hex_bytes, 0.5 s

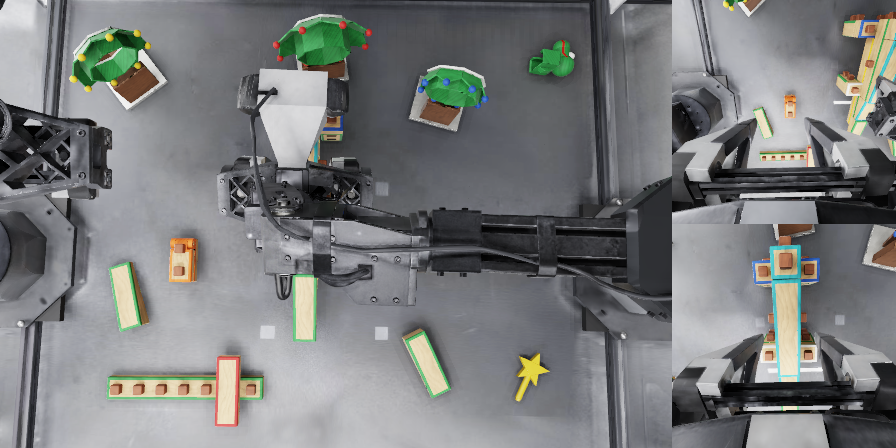R -33 543 111, 0 91 41, 100 0 -1, 56. L -242 420 92, 0 99 12, 100 0 -2, 52. Camera 712, 1 100 9, 100 -1 0

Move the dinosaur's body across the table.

8068048A380080080000080080080080080080014A
